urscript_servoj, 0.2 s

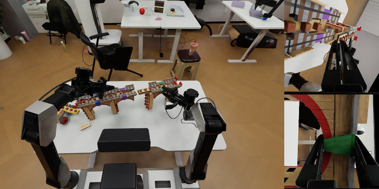R joints -1 113 -41 -67 45 -90, 439 -218 186, 69 72 -5, 8 -1 100, 38. L joints -18 110 -94 21 -32 -78, 415 90 249, 50 -69 -52, 42 -33 84, 3. Camera -86 -54 804, 62 -4 -78, -4 -100 1
servoj([-0.0150, 1.9780, -0.7153, -1.1768, 0.7883, -1.5687]) # right
rq_move(151) # right
servoj([-0.3087, 1.9277, -1.6490, 0.3678, -0.5600, -1.3564]) # left
rq_move(248) # left

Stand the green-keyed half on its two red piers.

servoj([-0.0206, 2.0412, -0.8010, -1.2068, 0.7927, -1.5910]) # right
rq_move(255) # right
servoj([-0.3095, 1.9627, -1.6578, 0.3184, -0.5702, -1.2901]) # left
